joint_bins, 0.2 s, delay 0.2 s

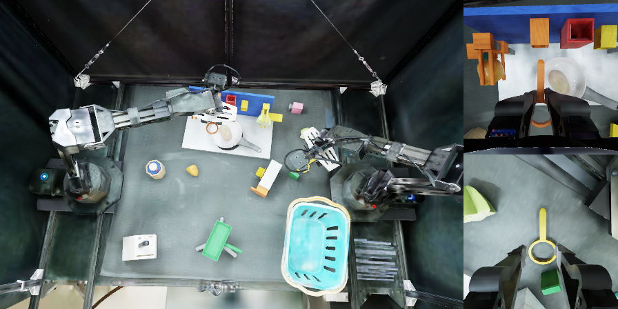R joints -36 -20 56 2 52 -67, 116 -307 61, 1 1 -100, -86 -52 -1, 33. L joints 21 20 -10 14 75 -65, 209 46 151, 25 -1 -97, -12 -99 -2, 9. Camera -192 -20 1043, 30 0 -95, 3 -100 1

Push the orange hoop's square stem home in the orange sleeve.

127 128 128 128 129 127 141 128 128 127 128 128 128 0
